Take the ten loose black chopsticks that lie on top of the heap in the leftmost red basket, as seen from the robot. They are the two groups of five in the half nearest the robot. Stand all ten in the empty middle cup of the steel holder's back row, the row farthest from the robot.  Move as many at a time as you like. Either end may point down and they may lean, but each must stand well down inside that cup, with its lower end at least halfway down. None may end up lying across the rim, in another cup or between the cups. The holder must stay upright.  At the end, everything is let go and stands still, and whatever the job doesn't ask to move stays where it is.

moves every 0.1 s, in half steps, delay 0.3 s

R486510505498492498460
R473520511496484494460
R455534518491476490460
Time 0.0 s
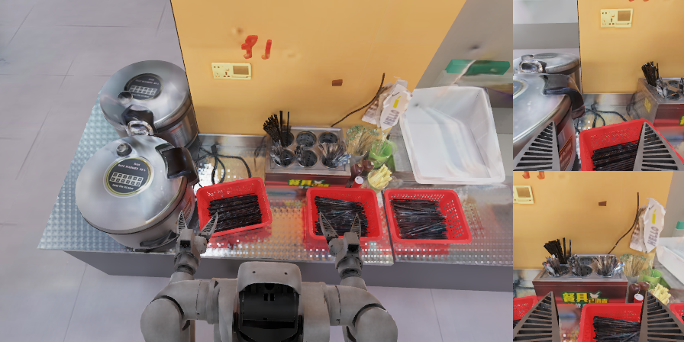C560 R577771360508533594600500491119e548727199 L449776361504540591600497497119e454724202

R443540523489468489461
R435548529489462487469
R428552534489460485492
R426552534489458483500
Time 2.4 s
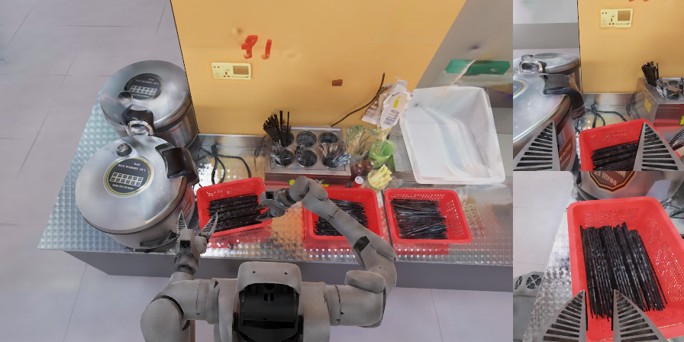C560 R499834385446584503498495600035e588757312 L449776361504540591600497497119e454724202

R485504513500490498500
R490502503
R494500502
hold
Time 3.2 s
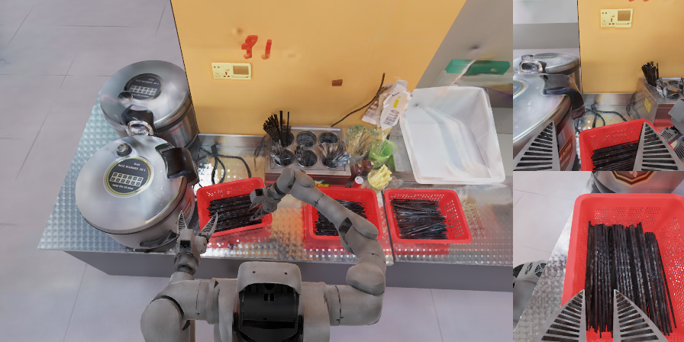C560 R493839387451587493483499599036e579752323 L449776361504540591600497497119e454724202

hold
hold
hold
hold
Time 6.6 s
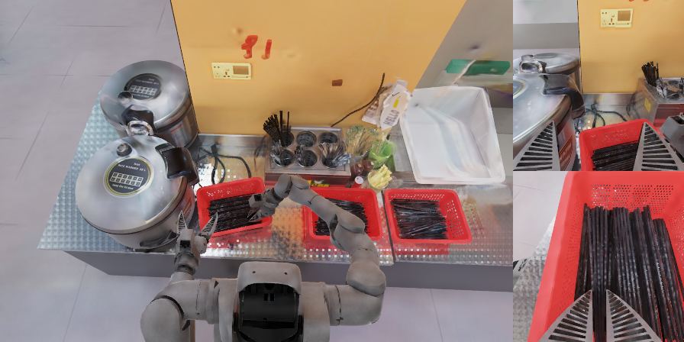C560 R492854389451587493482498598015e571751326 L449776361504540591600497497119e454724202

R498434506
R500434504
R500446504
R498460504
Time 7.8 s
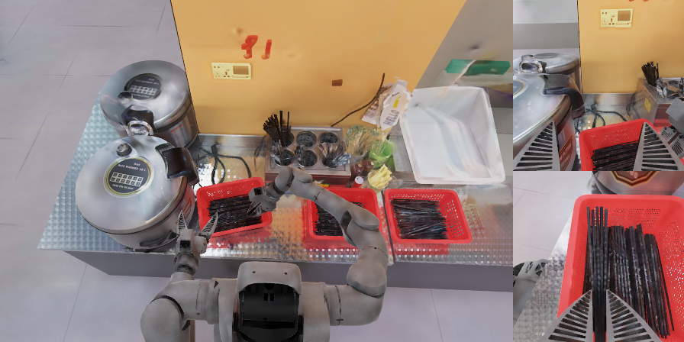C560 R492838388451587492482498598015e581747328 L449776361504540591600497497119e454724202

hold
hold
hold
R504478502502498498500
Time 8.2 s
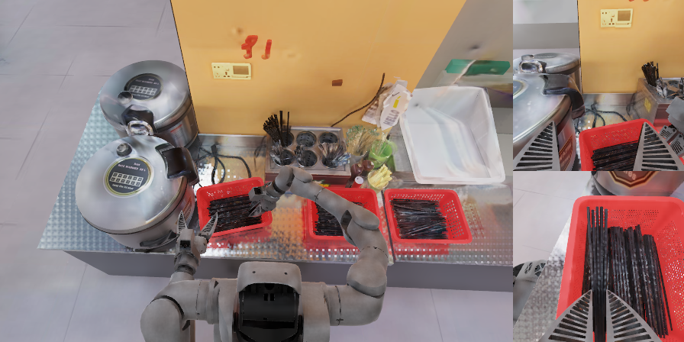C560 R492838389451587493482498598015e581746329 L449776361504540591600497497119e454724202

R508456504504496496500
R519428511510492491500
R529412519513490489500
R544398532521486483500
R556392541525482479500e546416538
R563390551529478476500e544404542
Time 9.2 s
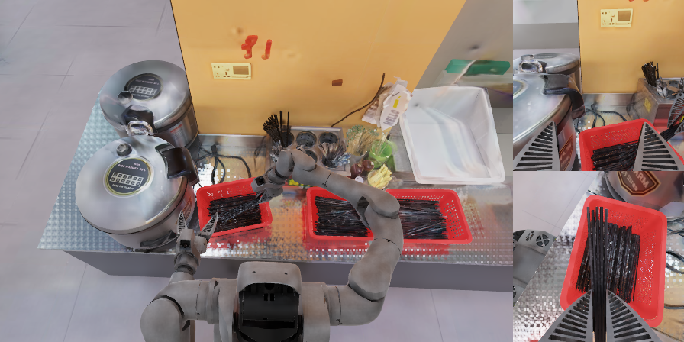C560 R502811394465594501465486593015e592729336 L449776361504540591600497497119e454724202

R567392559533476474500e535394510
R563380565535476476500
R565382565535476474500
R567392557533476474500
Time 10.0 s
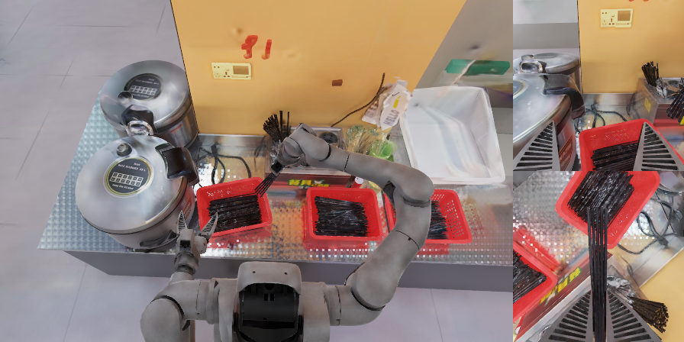C560 R530769416494592539428470562015e605696339 L449776361504540591600497497119e454724202

R558424575533474474500
R556440577531476474500e525464473
R554446579531476474500e523468475
R551442592533476474500
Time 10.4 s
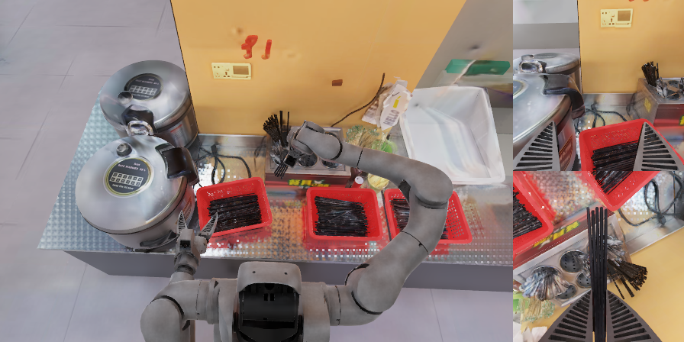C560 R542752430502581558413472542015e610685335 L449776361504540591600497497119e454724202

R551454594533476474500
R546474584527480479500
R542484576523482481500
R533492564519486483500
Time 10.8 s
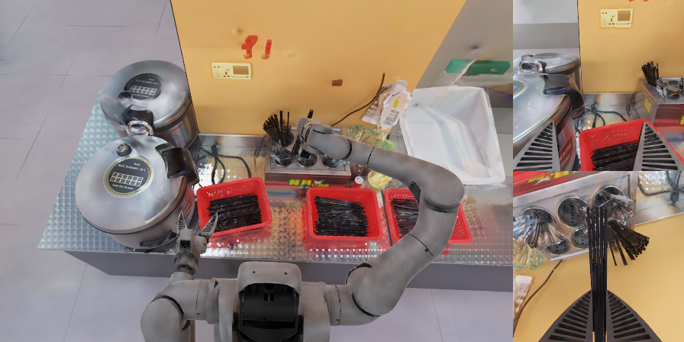C560 R550743444503568573405480523015e614681331 L449776361504540591600497497119e454724202

R529502551515490487500
R518502535510492491500
R513504523506494494500
R509502514504498496500
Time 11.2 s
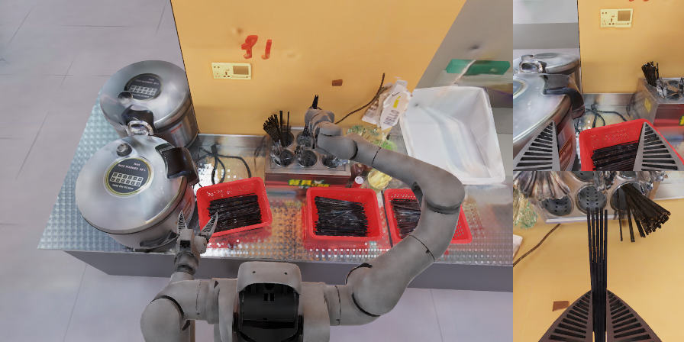C560 R559739461501553585400492506015e616683329 L449776361504540591600497497119e454724202

R506504504
hold
hold
hold
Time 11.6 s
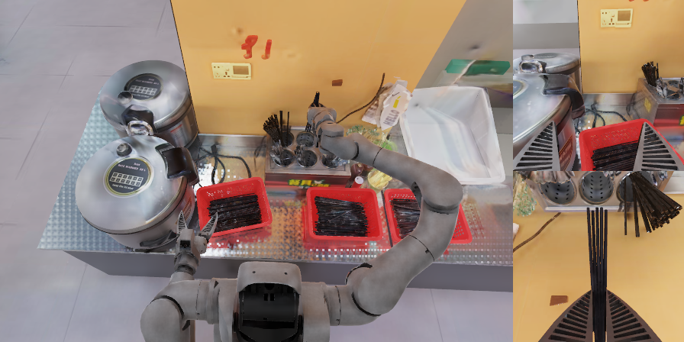C560 R560739465500550587400495503015e616685329 L449776361504540591600497497119e454724202

hold
hold
hold
hold
hold
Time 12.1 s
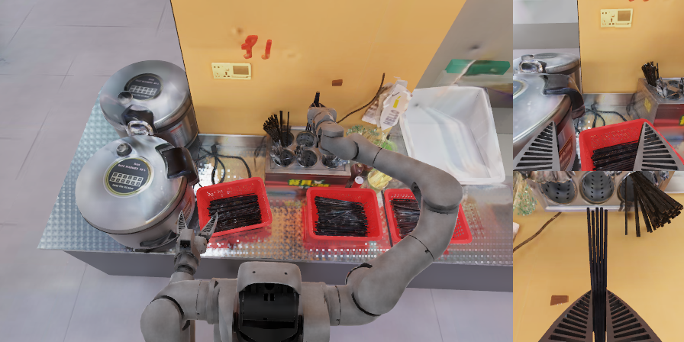C560 R561739465500549587400495503015e616685329 L449776361504540591600497497119e454724202

R499516514498500500500
R499532528496500500500
R496552544492500500500
R497568552490498501500
R495588550490498501500
R494604546490500501500
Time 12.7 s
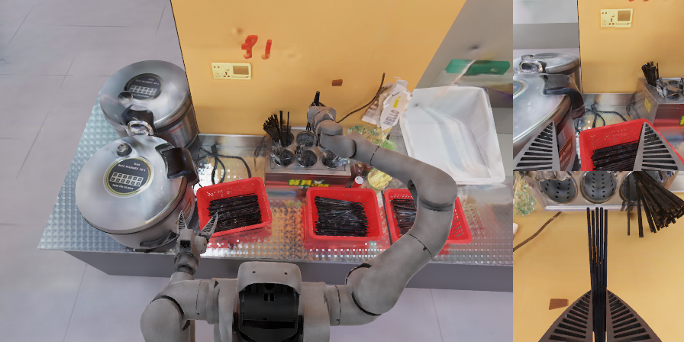C560 R562743469501550586400496503015e614686332 L449776361504540591600497497119e454724202

R491618528490500501500
R493626510490500501500e467570518
R494626502492500500500e472574509
R498630498492500500500
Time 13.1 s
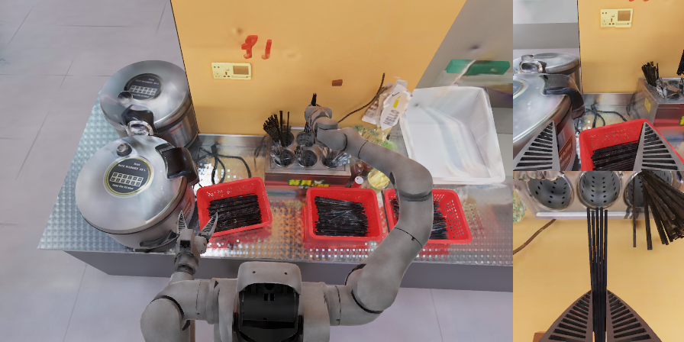C560 R562759479501555584400496503015e606693339 L449776361504540591600497497119e454724202

R496610498494498502500
R496590500496498500500
R498568502496500500500
R494554500
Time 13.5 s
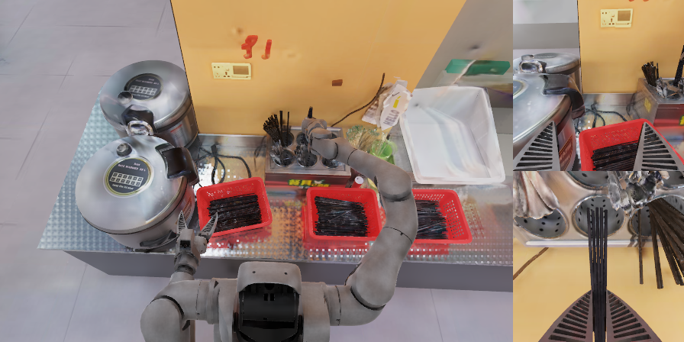C560 R561779480501558581400496504015e600704341 L449776361504540591600497497119e454724202

R494538500
R496528500
R498516500
R498510500
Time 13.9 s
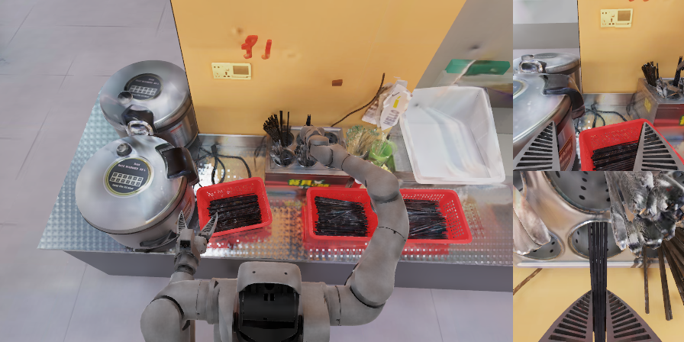C560 R561794481500560580400496504015e596712342 L449776361504540591600497497119e454724202

R498506502498500500522
R498502502498500500522
R496502498498498500515
R496502498
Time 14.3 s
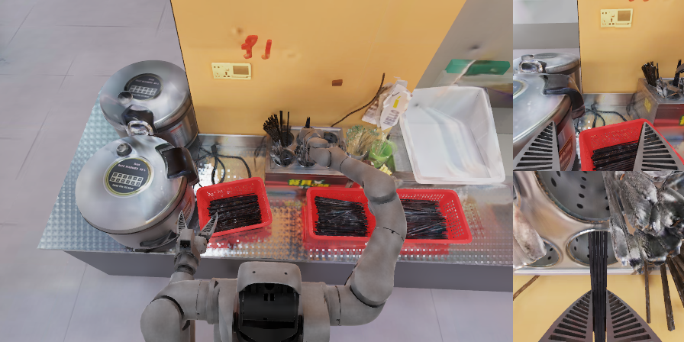C560 R561797481500561580400496504018e595714342 L449776361504540591600497497119e454724202

hold
hold
hold
hold
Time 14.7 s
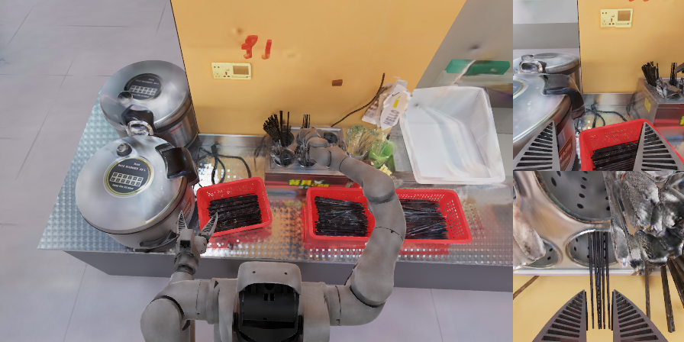C560 R561798481500561579400496503035e594714342 L449776361504540591600497497119e454724202

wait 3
R499482486500502502500
R498462470498502502500
R498436452496504504500
R497420442494506506500
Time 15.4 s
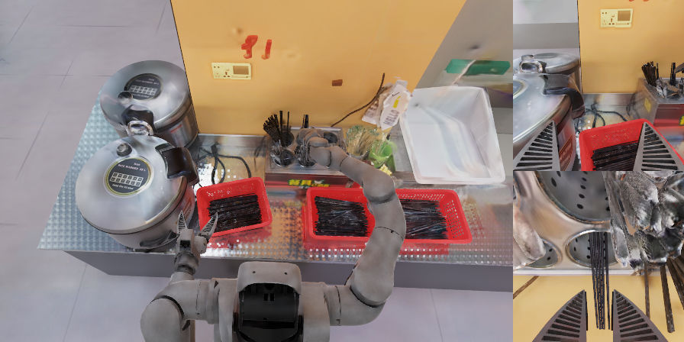C560 R561798481500561579400496503035e594714342 L449776361504540591600497497119e454724202

R480416427489514513500
R466420416481520519500
R448444419477522521500
R444464427475524523500e490490509
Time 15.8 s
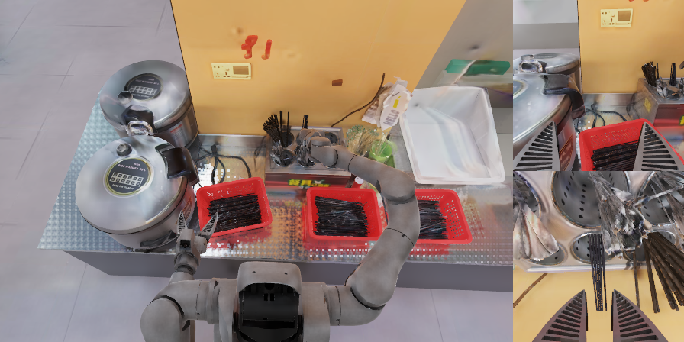C560 R559787469501565576401492507035e603705339 L449776361504540591600497497119e454724202

R437486437473526523500e475502517
R437506439471526524500
R435514441471526524500
R435514441471526526500
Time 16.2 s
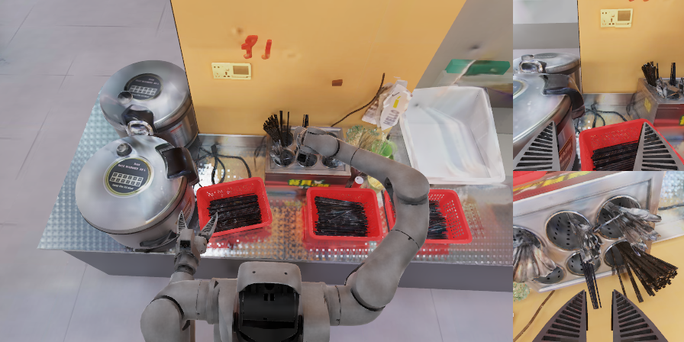C560 R549777454501577563406479526035e605699339 L449776361504540591600497497119e454724202

R435526439471526526500
R437534437471526524500
R434550433469528524500e473508513
R432560431469528526500e474512509
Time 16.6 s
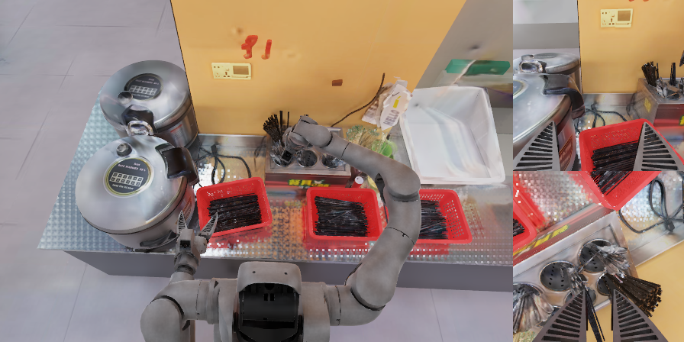C560 R536778441496589546417471548035e598700343 L449776361504540591600497497119e454724202

R433566437473526523500
R432578433473526523500
R434596429473524521500
R438604431475522519500
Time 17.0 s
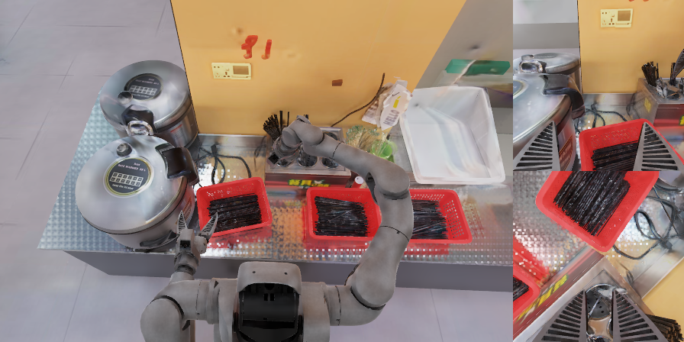C560 R522788428486595528434470568035e593703345 L449776361504540591600497497119e454724202

R440606431477522519500
R440606431477522519500
R441608435473522521500
R439610439471524524500
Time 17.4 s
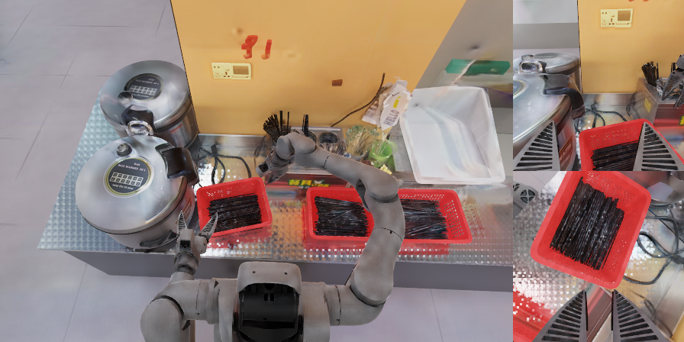C560 R509805415475596515450474583035e589714344 L449776361504540591600497497119e454724202

R443598451473522521500
R450586459475520519500
R459564472479516517500
R469550478483514513500
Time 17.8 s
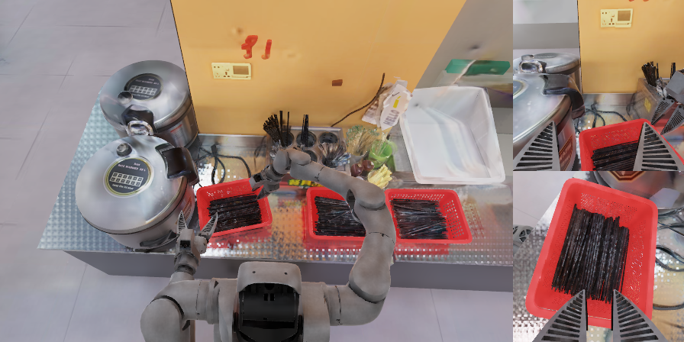C560 R498825405462592504468483593035e584728340 L449776361504540591600497497119e454724202

R477534485488510509500
R483524489492506506500
R490512493496502504500
R496504494
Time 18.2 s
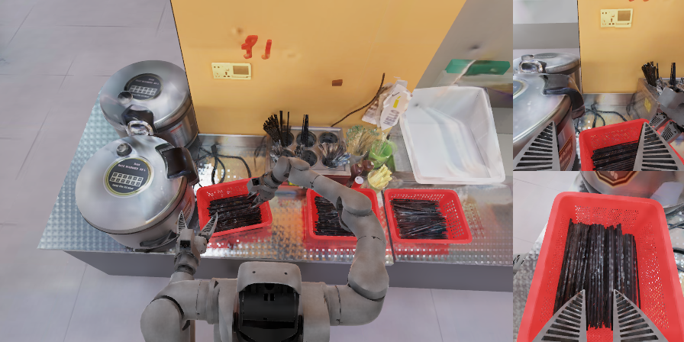C560 R491836401453588497480492598035e577736337 L449776361504540591600497497119e454724202

R496502496
R498502496
R498500496
R498500494
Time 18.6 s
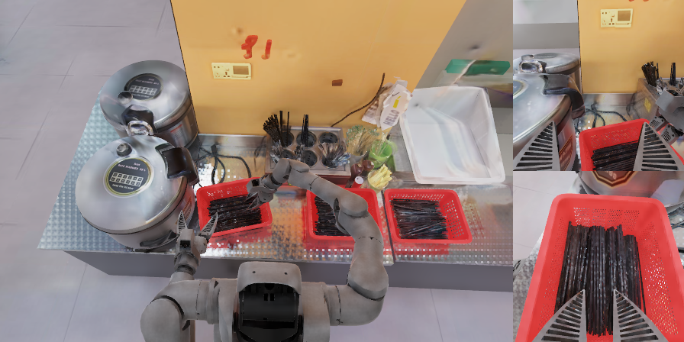C560 R490838400451587496482494598035e574738337 L449776361504540591600497497119e454724202

R498500496
hold
hold
hold
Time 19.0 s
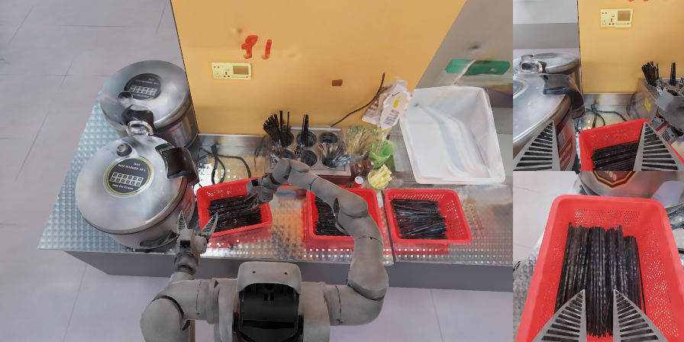C560 R489838400450587496482494598035e574738336 L449776361504540591600497497119e454724202

R500512500
R500524502
R498536502
R498546502504498500500
R500552500
R500552498
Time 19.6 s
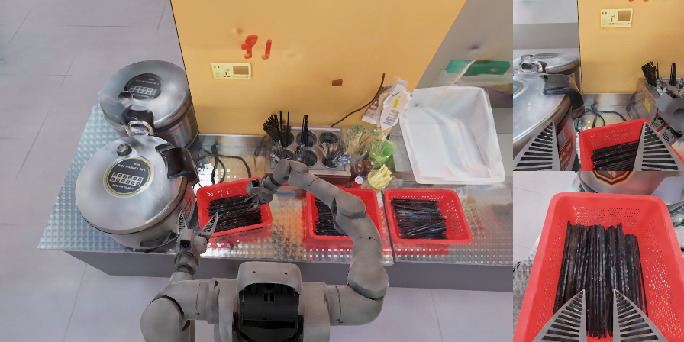C560 R489841400450586496483495598035e572740336 L449776361504540591600497497119e454724202

R500542498
R498532498
R500524498
R500518496
